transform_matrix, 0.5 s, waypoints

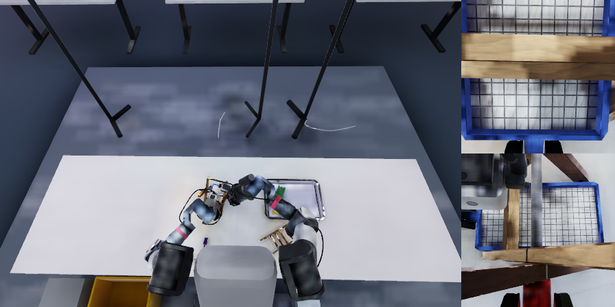R 396 28 119, 12 49 -87, 97 -25 -1, 22. L 324 141 41, 24 -7 -97, -24 -97 1, 12. Camera -103 4 1400, 53 2 -85, 2 -100 -1
right matrix: 0.223 0.968 0.118 0.396 0.837 -0.252 0.486 0.028 0.500 -0.010 -0.866 0.119; gripper: 0.022
left matrix: 0.938 -0.244 0.244 0.324 -0.233 -0.970 -0.072 0.141 0.254 0.011 -0.967 0.041; gripper: 0.012

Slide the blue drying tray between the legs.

right matrix: 0.221 0.968 0.117 0.396 0.837 -0.250 0.487 0.029 0.501 -0.010 -0.866 0.119; gripper: 0.000
left matrix: 0.938 -0.239 0.250 0.323 -0.228 -0.971 -0.073 0.142 0.260 0.012 -0.965 0.038; gripper: 0.026
